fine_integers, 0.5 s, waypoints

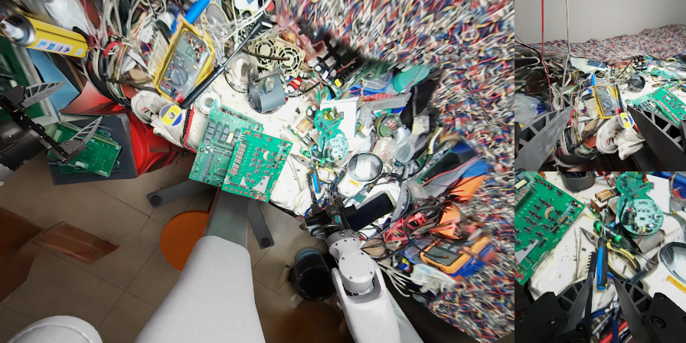R 227 -213 55, 37 33 -87, 66 -75 0, 33. L 251 386 258, 73 -34 -59, -41 -91 1, 83. Camera 414 100 770, -27 -15 -95, 42 -91 2
22722,-21263,5496,-26894,-10179,-7157,3280,25091,38593,25836,25764,-5442,13072,8260

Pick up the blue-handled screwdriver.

23281,-20896,4101,-26878,-10122,-7215,3184,25091,38593,25836,25764,-5442,13072,8260
